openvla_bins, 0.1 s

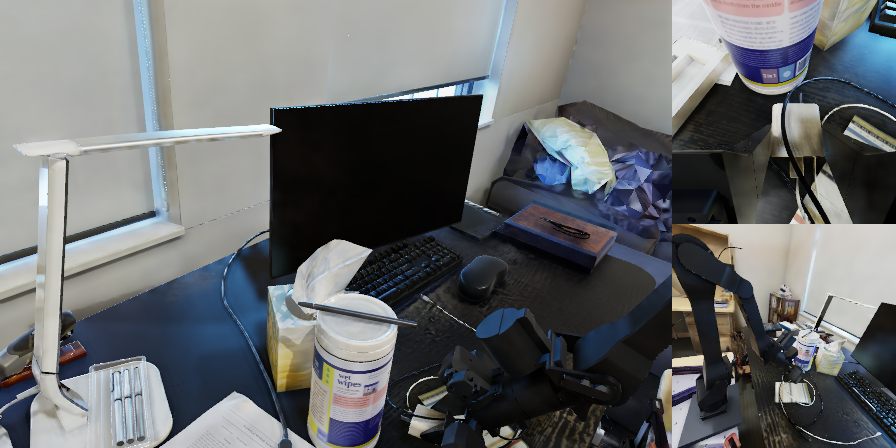R 135 282 673, -68 48 55, 39 -39 83, 38. Camera 591, 8 -89 -45

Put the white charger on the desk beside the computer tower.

130 125 125 128 128 128 0
